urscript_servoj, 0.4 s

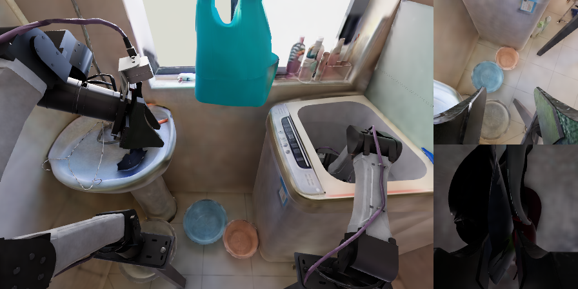R joints -16 164 75 37 -11 -13, 453 -375 215, 64 1 -77, 1 -100 0, 27. L joints 13 59 77 -89 54 65, 173 186 762, 36 -75 -56, -89 -46 4, 60. Camera -107 5 1034, 68 11 -73, 13 -99 -3
servoj([-0.2748, 2.8584, 1.3126, 0.6535, -0.1857, -0.2231]) # right
rq_move(176) # right
servoj([0.2266, 1.0367, 1.3482, -1.5543, 0.9450, 1.1283]) # left
rq_move(78) # left

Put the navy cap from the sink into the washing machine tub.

servoj([-0.2736, 2.8596, 1.3108, 0.6305, -0.1713, -0.2101]) # right
rq_move(255) # right
